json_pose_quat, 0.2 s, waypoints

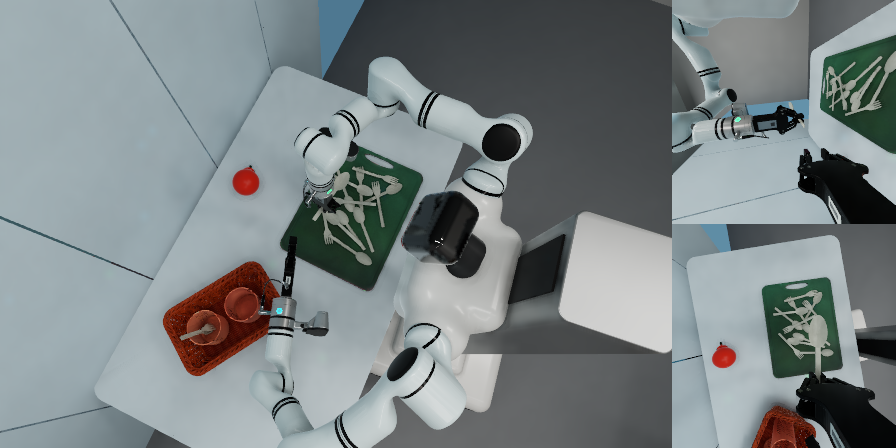R 308 -74 261, 0 0 -100, -98 20 0, 9. L 337 46 272, 31 -94 -13, 5 15 -99, 28. Camera 138 242 1312, 11 -26 -96, -92 -39 0
{"right": {"position": [0.308, -0.074, 0.261], "rotation": [0.001, -0.631, 0.776, -0.002], "gripper": 0.009}, "left": {"position": [0.337, 0.046, 0.272], "rotation": [0.137, -0.085, 0.745, -0.647], "gripper": 0.028}}

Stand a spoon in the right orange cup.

{"right": {"gripper": 0.000}, "left": {"position": [0.328, 0.018, 0.272], "rotation": [0.122, -0.100, 0.726, -0.669]}}
